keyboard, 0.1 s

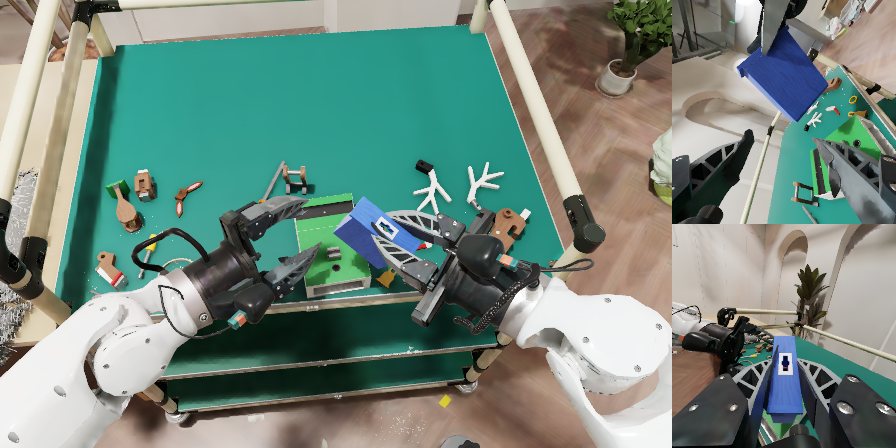R 56 520 306, -80 13 59, 57 -14 81, 28. L -39 586 343, 77 11 63, 17 91 -37, 72. Camera 746, 1 86 51, 100 -1 0

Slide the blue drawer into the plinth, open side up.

R> d2 f5 s12 i3 l3 x28 L> a1 r1 i2 e1 j3 x9
